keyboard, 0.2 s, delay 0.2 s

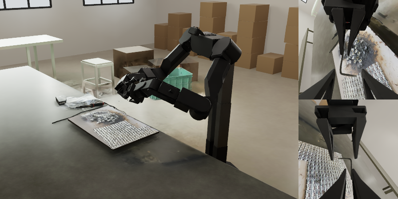R -144 614 1760, 8 3 -100, -71 -70 -8, 10. L -122 613 1714, -66 50 56, 68 70 19, 46. Camera 803, 0 34 94, 100 0 0

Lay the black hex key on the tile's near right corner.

R> a2 f1 w16 x10 L> d17 r1 s26 i1 q2 j1
